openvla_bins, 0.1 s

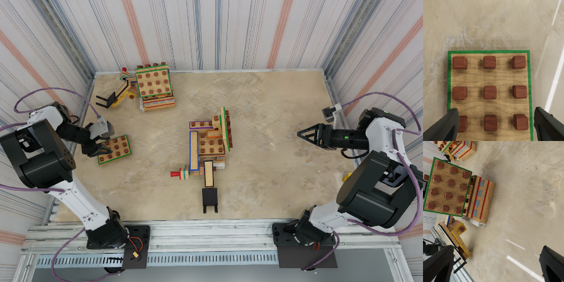R 304 -15 769, -76 -7 64, 63 15 76, 69. L -395 15 898, 49 30 82, 37 78 -50, 62. Camera 845, -1 -49 -87

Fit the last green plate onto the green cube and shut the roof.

128 128 128 128 128 128 195 131 132 130 128 128 128 176
